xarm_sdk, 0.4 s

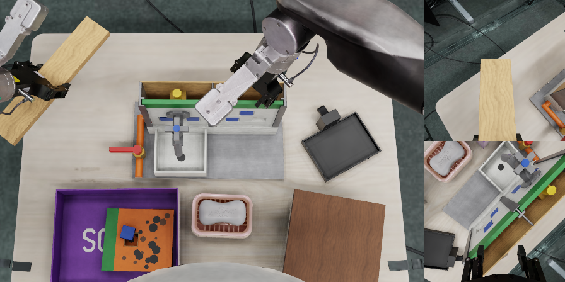R 459 -69 231, -1 19 -98, 73 67 12, 51. L 504 298 168, 40 -30 -86, -60 -80 0, 55. Camera 145 -1 1092, 25 0 -97, -1 -100 0
right.set_servo_cartesian([458.9, -69.4, 230.9, 172.9, -8.3, 133.6])
right.set_gripper_position(623)
left.set_servo_cartesian([503.7, 297.9, 168.1, 180.0, -30.2, -37.0])
left.set_gripper_position(678)

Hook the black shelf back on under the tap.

right.set_servo_cartesian([453.1, -110.8, 231.7, 173.2, -14.3, 118.0])
right.set_gripper_position(641)
left.set_servo_cartesian([490.5, 276.2, 215.3, 180.0, -29.7, -47.4])
left.set_gripper_position(522)
